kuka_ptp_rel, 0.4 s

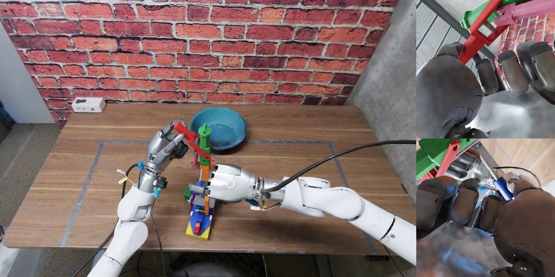R joints -33 -69 -40 -128 -64 23 -25, 400 41 270, 37 63 -68, -10 -70 -71, 13, tips -16 -145 244, -15 -166 244, -3 -137 150, 18 -140 143, 34 -151 127. L joints 53 21 21 -89 -51 -32 -18, 515 87 377, -11 -74 66, 99 -15 -1, 18, tips -43 152 235, -42 177 235, -19 146 142, 0 150 131, 19 159 122. Camera 41 8 890, 66 1 -75, 2 -100 0

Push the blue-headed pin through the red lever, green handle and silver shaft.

R: GRIP(0.0)
L: PTP_REL {A1 -0.03, A2 -0.31, A3 0.12, A4 0.71, A5 0.00, A6 -0.46, A7 -0.42}
L: GRIP(0.0)
